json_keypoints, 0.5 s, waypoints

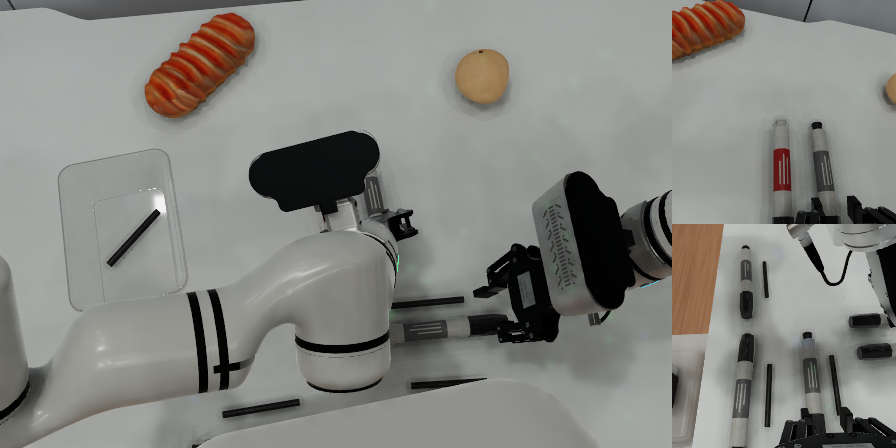R 270 -147 68, 1 50 -87, 100 -1 0, 32. L 378 -47 51, 50 -16 -85, 6 -98 21, 27. Camera 97 22 774, 36 -4 -93, -11 -99 0
{"right": {"points": [269.6, -206.5, 172.3, 244.4, -146.4, 68.3, 296.1, -147.1, 68.2]}, "left": {"points": [317.2, -27.8, 153.4, 379.1, -69.7, 56.5, 376.3, -23.5, 46.3]}}

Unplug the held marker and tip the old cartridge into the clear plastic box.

{"right": {"points": [269.6, -206.3, 172.4, 244.0, -146.4, 68.3, 296.3, -147.1, 68.1]}, "left": {"points": [312.8, -27.7, 161.1, 374.7, -69.4, 64.2, 372.3, -23.6, 54.4]}}
